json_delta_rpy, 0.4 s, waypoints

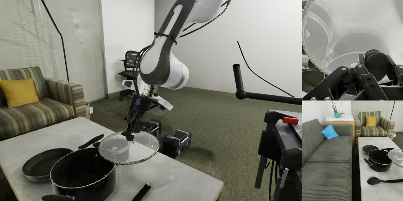R 636 7 202, 23 24 -94, -74 68 -1, 35. Camera 291 480 516, 45 -85 -29, -88 -47 0

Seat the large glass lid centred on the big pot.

{"arm": {"position": {"x": 94.0, "y": 96.0, "z": -9.1}, "rotation": {"roll": 0.2, "pitch": 0.3, "yaw": -4.0}, "grip": 0.00}}
